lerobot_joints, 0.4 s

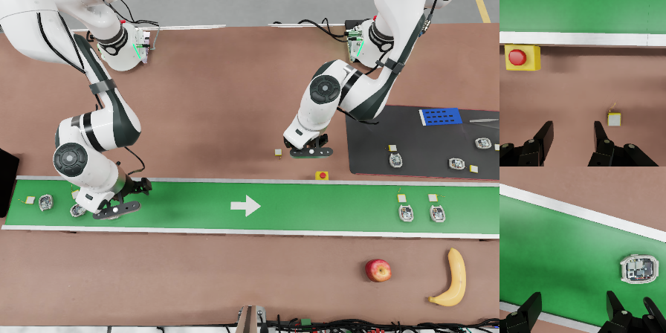R joints 10 27 5 -102 -3 128 1, 628 -358 136, -2 -1 -100, 28 -96 1, 76. L joints -26 17 -11 -121 5 138 -40, 464 185 117, -1 1 -100, 0 -100 -1, 50. Camera 859 22 1055, -33 -1 -94, 0 100 -2
{"right_j1.pos": 9.5, "right_j2.pos": 27.0, "right_j3.pos": 5.4, "right_j4.pos": -101.6, "right_j5.pos": -2.6, "right_j6.pos": 127.5, "right_j7.pos": 1.1, "right_grip.pos": 85, "left_j1.pos": -26.3, "left_j2.pos": 17.4, "left_j3.pos": -11.3, "left_j4.pos": -121.0, "left_j5.pos": 5.0, "left_j6.pos": 137.8, "left_j7.pos": -40.4, "left_grip.pos": 55}

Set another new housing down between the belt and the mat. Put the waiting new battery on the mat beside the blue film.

{"right_j1.pos": 5.2, "right_j2.pos": 29.3, "right_j3.pos": 4.5, "right_j4.pos": -97.5, "right_j5.pos": -2.2, "right_j6.pos": 127.0, "right_j7.pos": -6.7, "right_grip.pos": 86, "left_j1.pos": -30.9, "left_j2.pos": 23.5, "left_j3.pos": -11.4, "left_j4.pos": -119.0, "left_j5.pos": 7.4, "left_j6.pos": 142.5, "left_j7.pos": -47.7, "left_grip.pos": 55}
